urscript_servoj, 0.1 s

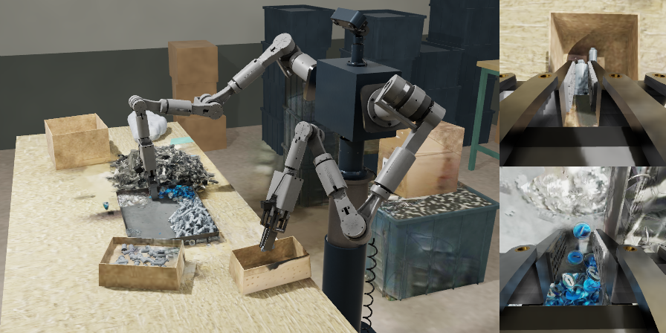R joints -37 88 108 -48 6 105 1, 592 -296 24, -9 0 -100, 0 -100 0, 28. L joints 49 88 -58 -122 -14 134 -63, 408 354 102, 40 19 -89, 11 -98 -16, 12. Camera 942 1674 845, -32 -88 -34, -94 35 0
servoj([-0.6389, 1.5284, 1.8935, -0.8401, 0.1041, 1.8320, 0.0261]) # right
rq_move(165) # right
servoj([0.8592, 1.5413, -1.0146, -2.1299, -0.2526, 2.3375, -1.0987]) # left
rq_move(216) # left

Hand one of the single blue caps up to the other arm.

servoj([-0.6341, 1.5297, 1.8908, -0.8226, 0.0987, 1.8213, 0.0277]) # right
rq_move(166) # right
rq_move(240) # left
